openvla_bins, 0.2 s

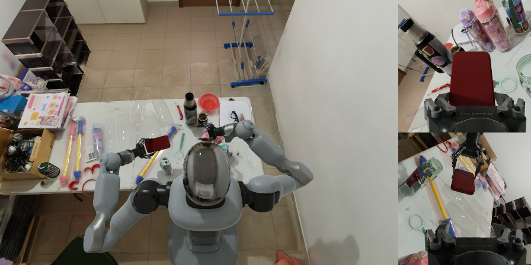R -11 3 1254, -85 5 52, -28 -88 -38, 78. L -277 78 1314, 58 -26 77, 27 95 12, 82. Camera 1410, -1 -48 -88

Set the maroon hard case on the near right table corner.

110 133 133 100 128 136 251 148 119 123 117 121 134 103
